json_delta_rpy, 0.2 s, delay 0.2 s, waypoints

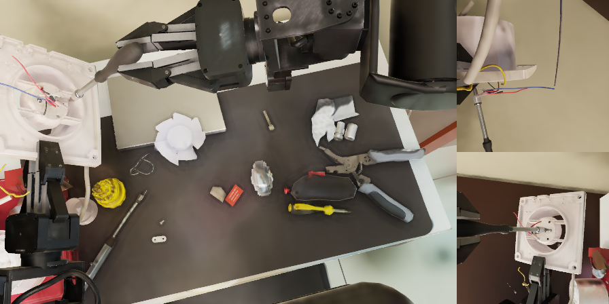R 379 63 368, 12 98 -18, -99 11 -10, 20. L 330 210 256, 98 -15 8, -17 -77 62, 11. Camera 153 7 789, 24 -5 -97, -20 -98 0

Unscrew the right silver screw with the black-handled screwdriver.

{"right": {"position": {"x": 7.0, "y": -24.6, "z": 19.5}, "rotation": {"roll": -1.0, "pitch": 16.1, "yaw": -12.7}, "grip": 0.00}, "left": {"position": {"x": -0.1, "y": -0.2, "z": 0.0}, "rotation": {"roll": -0.4, "pitch": 0.1, "yaw": -0.2}, "grip": 0.00}}
